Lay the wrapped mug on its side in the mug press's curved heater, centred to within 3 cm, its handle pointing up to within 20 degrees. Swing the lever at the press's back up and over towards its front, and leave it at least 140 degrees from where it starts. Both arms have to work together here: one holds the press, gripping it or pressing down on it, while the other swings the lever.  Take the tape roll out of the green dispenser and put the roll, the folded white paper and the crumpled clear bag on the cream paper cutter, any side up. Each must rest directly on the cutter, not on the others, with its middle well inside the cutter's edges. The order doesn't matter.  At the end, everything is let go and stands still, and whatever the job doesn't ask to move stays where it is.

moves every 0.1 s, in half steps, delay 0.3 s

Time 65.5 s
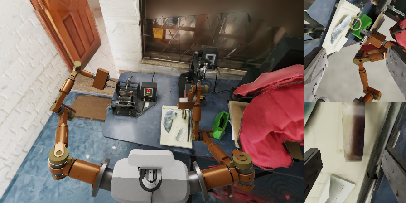C556 R571778416500600495600500503042e582760357 L429741453591540488541420544042e353716379

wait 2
R494500507502498499500e498500499
R475504522509494498500e496498501
R448508543516490496500e489496503
R420512558522486496500e484492504
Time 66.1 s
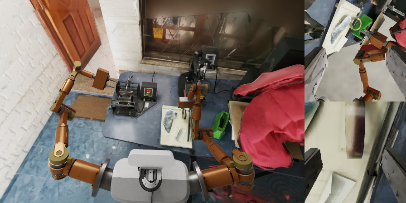C556 R571777417501600496600500504042e582759358 L429741453591540488541420544042e353716379

R393512566528482498500e480490505
R372516567530480498500e477488506
R354520563531480501500e476486505
R346524555530480505500e476486505
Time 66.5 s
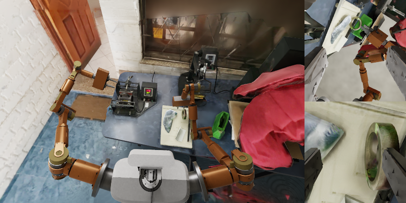C556 R555779429503599512599496513042e580758358 L429741453591540488541420544042e353716379

R344526542527480508500e477486506
R352528529524482511500e479486506
R365530521519486512500e480488505
R384530512516488511500e482488505
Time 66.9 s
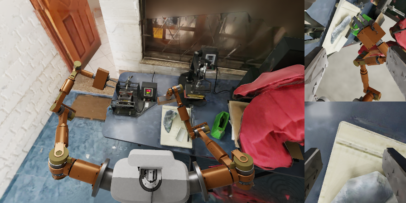C556 R523785441496594533597495526042e575756359 L429741453591540488541420544042e353716379

R407524506514490510500e486490504
R434520504510494507500e491494503
R463512504505498504500e493494502
R485504502e498498501
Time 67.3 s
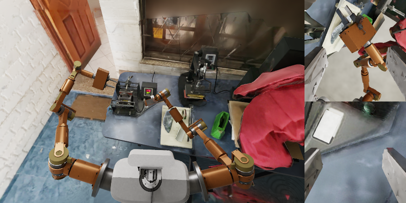C556 R498791443485588544594499534042e571753360 L429741453591540488541420544042e353716379

hold
hold
hold
hold
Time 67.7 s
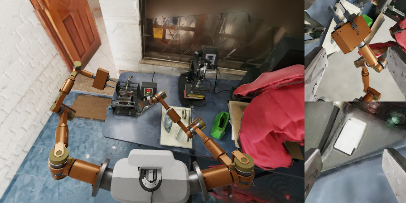C556 R494792444483587546594500535042e570752361 L429741453591540488541420544042e353716379

L501500502e502500501
L503504503501500502500e504500501
L507506506505500504500e506504502
L509510511508500507500e512506503
L513514514510502507500e517506507
L516516517510502507500e521508508
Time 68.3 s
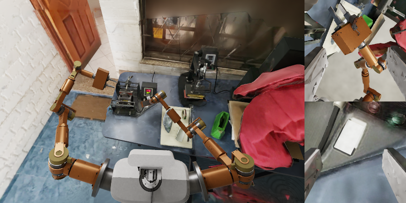C556 R494792444483587546594500535042e570752361 L429741454590541489542420543042e354717379

L519516520512500508500e524510509
L522518523516500511500e527512508
L523520528517502511500e531512509
L524520532519502512500e536514511
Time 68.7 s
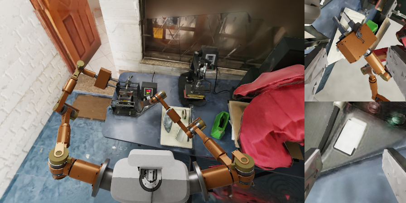C556 R494792444483587546594500535042e570752361 L432745458588547492547419537042e358718381

L525520536521500513500e536516511
L524520538523500513500e539516509
L526520541523500515500e543516510
L527518543523500515500e547516510
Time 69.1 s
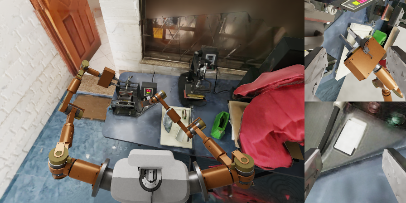C556 R494792444483587546594500535042e570752361 L437750464583556499555420525042e365721383

L526516545525498516500e550518508
L523516549525498516500e550520506
L523516550527498516500e553518505
L521514550527496516500e553520503
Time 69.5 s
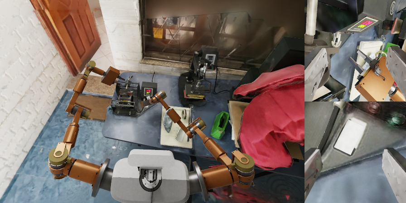C556 R494792444483587546594500535042e570752361 L441754474575565511564424511042e374725385

L519512547525496516500e556520502
L517512549524496517500e560516503
L516512546524496517500e560514501
L514512544522496519500e561516499
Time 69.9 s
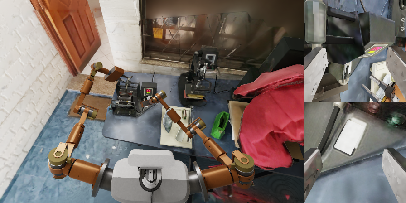C556 R494792444483587546594500535042e570752361 L445757484567570526573431499042e385729385

L513512541522496519500e561514497
L512510539520494518500e560516495
L509514534517494520500e559514492
L508514529517496520500e559514490
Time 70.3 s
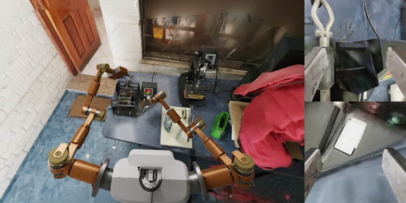C556 R494792444483587546594500535042e570752361 L447759494555573540582444490042e397732385

L507514525517496520500e558516488
L505516520515496519500e556516485
L503514518513496520500e555512485
L504516514511496520500e552510486
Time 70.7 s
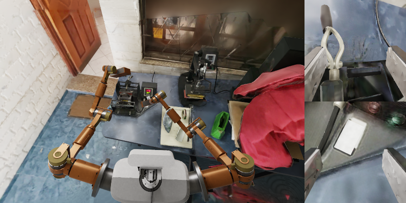C556 R494792444483587546594500535042e570752361 L448763501542574552590458487042e409735383

L505516510511496520500e551512484
L505518506509498519500e549512483
L506518502507498519500e545510482
L504514499508498517500e541510483
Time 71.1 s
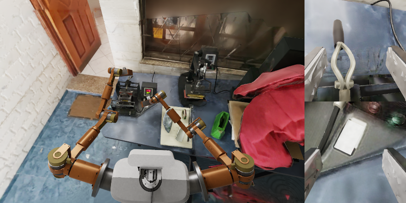C556 R494792444483587546594500535042e570752361 L448766504529574560596473487042e420738380

L505514497506500516500e539510482
L503514497504500516500e536506485
L506512495504500514500e532506484
L506512495505500512500e527506485
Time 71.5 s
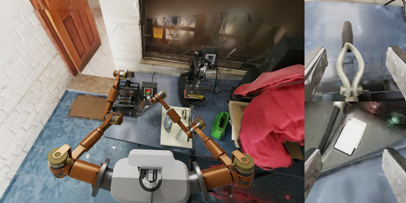C556 R494792444483587546594500535042e570752361 L447769505518574565598487487042e429739377

L506512495501500511500e522504488
L503508497502500509500e517502492
L503504497e512502493
L503504497e507502496
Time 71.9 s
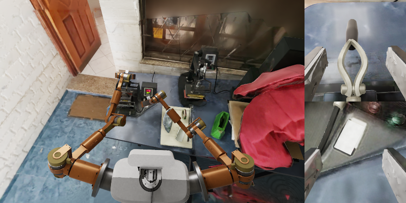C556 R494792444483587546594500535042e570752361 L448771504511574567599497487042e434740374

Le502500499
hold
hold
hold
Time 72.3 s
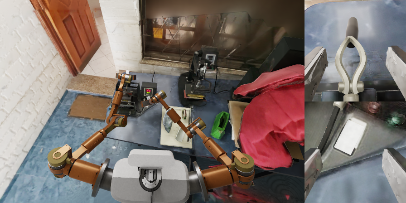C556 R494792444483587546594500535042e570752361 L449772504510573567599499487042e436741373

hold
R496510505500498500495 L502506501
R493518510500498500495 L501508504
R492520512500500500491 L499506504
R490520512500500500490 L499508504
R490522512500500500490 L498508506499498502500
R492520512500500500490 L499508504e479504506
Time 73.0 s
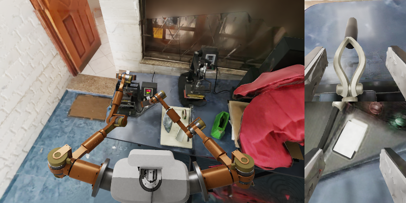C556 R493795446483587546594500535034e569752361 L449773504510573567599499486042e436741373

R492518512500500500490 L499508504e476506505
R490520514500500500490 L494510505
R490518512500500500490 L497510503
R493518510500500500492 L501508504
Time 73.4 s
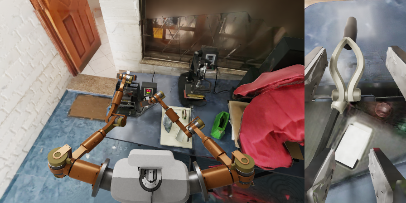C556 R491800449483587546594500535019e567750361 L449773506509573568599500487042e434740374

R495518509500500500495 L501508504
R496516507 L499508504
R497508503 L499504504e484504504
R497508503 L499504502e482504503
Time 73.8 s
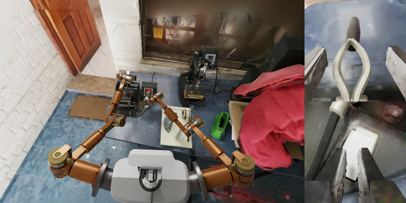C556 R489804451483587546594500535004e565748361 L449776506509573568599500487042e432740375

R498512506 L497506503
R498512506 L497508503
R498510506 L499506504
R498508506 L499506502
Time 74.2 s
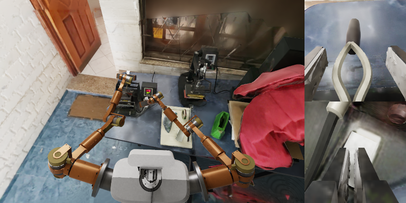C556 R489806452483587546594500535002e564747362 L448776507509573568599500487042e430740376

R499508504 L499506502
R498508501 L499504504
R498508501 L499504504500498500500
R499506504 L499504502e484502504
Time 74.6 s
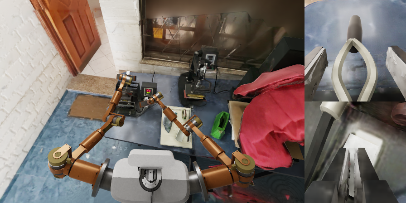C556 R489808453483587546594500535002e563747362 L448778507509573568599500487042e429740376

R499506502 L499506502e482502503
R500504500 L497506503
R500504500 L499506502
R500504500 L499504502
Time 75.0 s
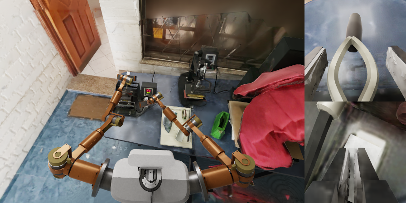C556 R488810454483587546594500535002e563746362 L449778508509573568599500488042e428740377

R500504500 L499504502
hold
R500502500
R500504500 Le487502502
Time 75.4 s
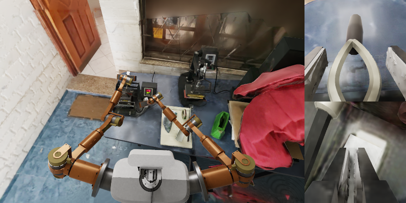C556 R488810454483587546594500535002e563746362 L448780508508573568599500488042e427740377

R500506500 Le485502502
R498506499
hold
R501504498
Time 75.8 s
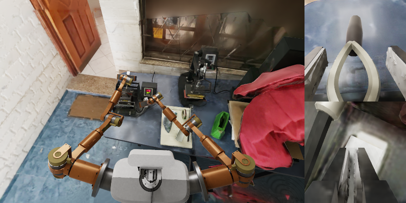C556 R488810454482587547594500535002e562746362 L448779509508573568599500488042e426740377

R501506498
R501506498
R501506498
R500506500e492504491
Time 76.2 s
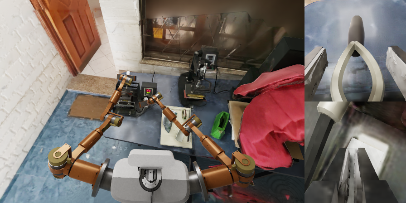C556 R488810454482587547594500535002e562746362 L448779509508573568599500488042e425740377

R501506498e492504491
R499504496 Le489500503
R502504499 Le489500503
R502504499
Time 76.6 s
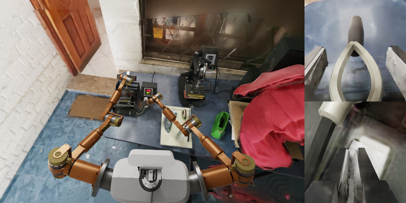C556 R487810455482586547594500535002e561746361 L448779509508573568599500488042e425740377

R501504498
R501504498
R501504498
R502504499
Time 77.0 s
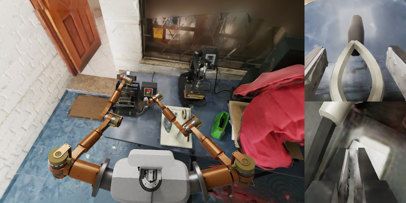C556 R487810455482586547594500535002e561746361 L448779509508573568599499488042e424740378

R502504499
R501504498
R501504498
R502504499
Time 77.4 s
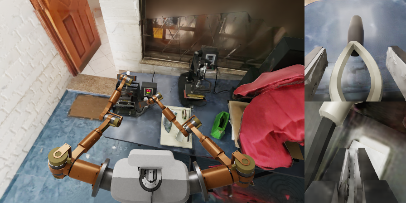C556 R487810455482586547594500535002e561746361 L448779509508573568599500488042e424740378

R501504498
R501504496 L501506504
R502504499 L501512511
R502506499 L500514513
R501504498 L500510513
R501504498 L500510513
R502504499 L501512511
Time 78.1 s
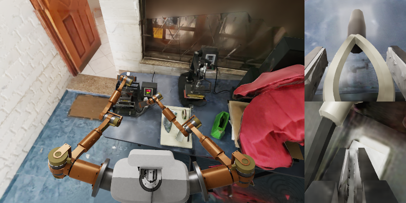C556 R487810455482586547594500535002e561746361 L448784510508574567599500488042e423738379

R502504499 L501512511
R501504498 L500512513
R501504498 L500512513
R501504498 L500510513
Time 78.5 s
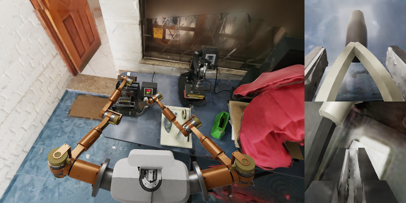C556 R487810455482586547594500535002e561746361 L448786512508574567599500488042e423735381

R501504498 L500504508501500498495
R502504499 L499498502501500498495
R502504499 L500500500500500500491
R501504496 L500500500499500502491
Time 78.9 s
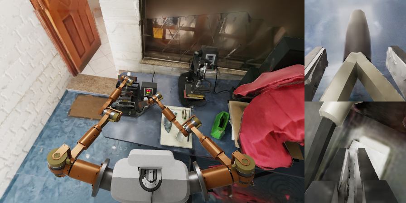C556 R487810455482586547594500535002e561746361 L448788514508574567599500488039e423731383

R501504498 L500500500500500500491
R501504498 L500500500500500500491
R502504499 L500502500500500500491
R502504499 L500500500500500500491
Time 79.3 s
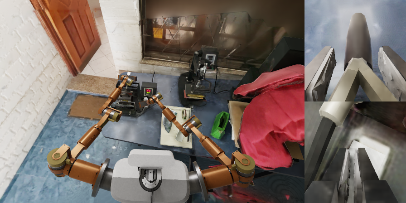C556 R487810455482586547594500535002e561746361 L448788514508573567599499488026e423731383

R501504498 L500500500500500500491
R501504498 L500500500500500500495
R502504499 L500500500500500500495
R502504499 L500490506508500500495
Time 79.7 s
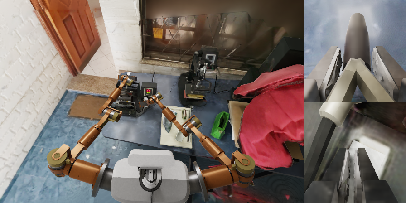C556 R487810455482586547594500535002e561746361 L449787515509573568599499488021e423731383

R501504498 L502482515515500498505
R501504496 L502478515518500497500
R502504499 L502476513520500497500
R502504499 L500484508513498498500
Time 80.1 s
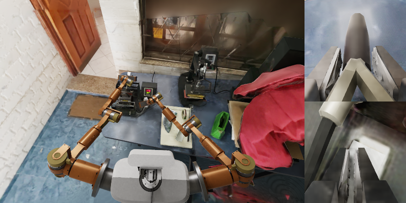C556 R487810455482586547594500535002e561746361 L449787515509570571599499488021e423734381

R501504496 L500482506513498498500
R501504496 L502470509518500497500
R502504499 L500474508517500499500e481526486
R502504499 L500470506517500499500e481526488
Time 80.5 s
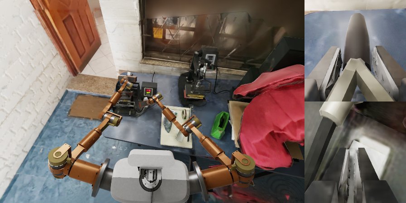C556 R487810455482586548594500535002e561746361 L449785516509563577599499489021e422740378

R501504498 L499466504519500499500
R501504498 L499464502520500497500
R503504497 L501468498517500499500
R503504497 L500470494515500498500
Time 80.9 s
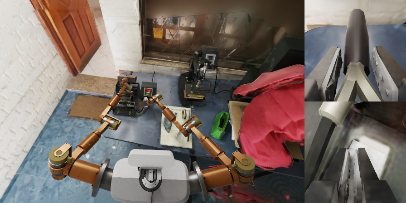C556 R487810455482586547594500535002e561746361 L448779518510552585599499489020e419746375

R501504498 L500474494513500498500
R501504498 L498476491513500498500
R502504499 L497474489513500500500e477522485
R503504497 L499484489506500500500e478514491
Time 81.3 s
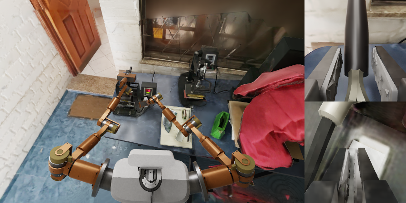C556 R487810455482586547594500535002e561746361 L448772518510541590599499489020e417751371

R502504499 L499486489506500500500
R502504499 L498480485511500499500
R502504499 L499488489507500498514
R501504496 L499498498501500498512
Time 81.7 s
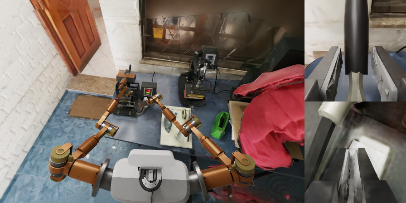C556 R487810455482586547594501535002e561746361 L448767516511535593599500489020e415755368

R501504498
R502506499
R502504499
R501504498
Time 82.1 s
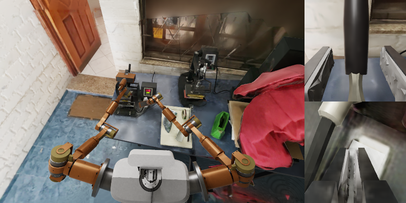C556 R487810455482586547594500535002e561746361 L448765515511532594599499489032e414757367

R501504496 L501496511
R502504499 L502492521
R502504499 L503490524
R502504499 L503490524e493470525
R502504499 L502492513500500500495e491480518
R502504499 L499496504499500502495
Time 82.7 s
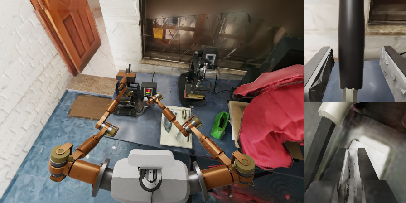C556 R487810455482586547594500535002e561746361 L449764518511532594599499488032e415754369

R502504499 L500500500500500500491
R501504496 L500500500500500500491
R501504496 L500502500498500499491
R501504498 L500500500500500500491
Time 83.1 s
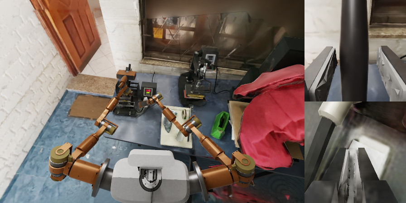C556 R487810455482586547594500535002e561746361 L448762520511532594599500489023e414751372

R502504499 L500500500500500500495
R502504499 L500500500500500500495
R502504499 L498492491502500499495
R502504499 L499484483504500499505
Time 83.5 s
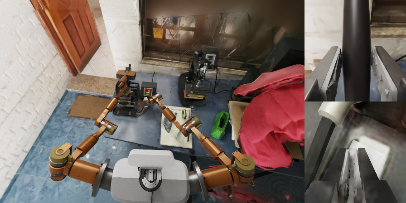C556 R487810455482586547594500535002e561746361 L448762520511532594599500489020e413752371

R501504496 L500486487
R501504498 L498490485
R502504499 L498486479504500499500
R502504499 L497486480
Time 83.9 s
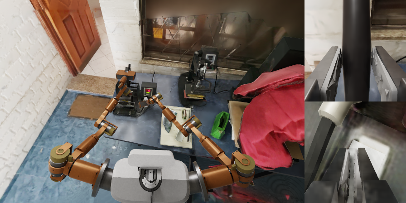C556 R487810455482586548594500535002e561746361 L448760518511530595599500489020e412754370

R502504499 L498490479e476516489
R502504499 L497492474504500501500e472516488
R503504497 L495490474506500500500
R503504497 L497496482
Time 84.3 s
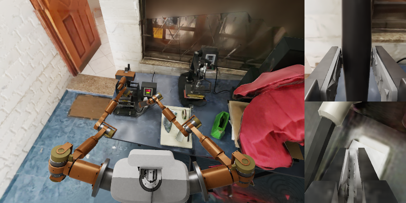C556 R487810455482586547594500535002e561746361 L447757514511528595599500489020e411757367

R502506499 L499498483
R501504498 L499498475502500501500
R502504499 L496498472504500499500
R502504499 L496500478e474514488
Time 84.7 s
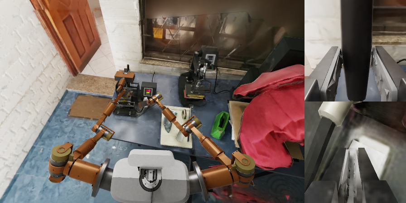C556 R487810455482586547594501535002e561746361 L447755510511525596599500489020e407761364

R502504499 L497504480e473510492
R501504496 L497504480502500501500
R501504498 L498506479
R502504499 L497506480
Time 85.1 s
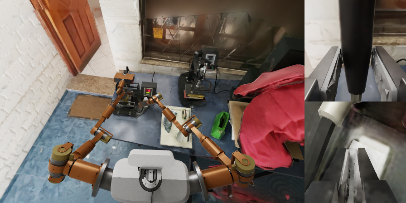C556 R487810455482586547594501535002e561746361 L446753505511522597599500489020e404764361

R502504499 L498506485502500501500
R503504497 L498506485
R501504496 L500506485e479504494
R501506498 L500506487e476502497
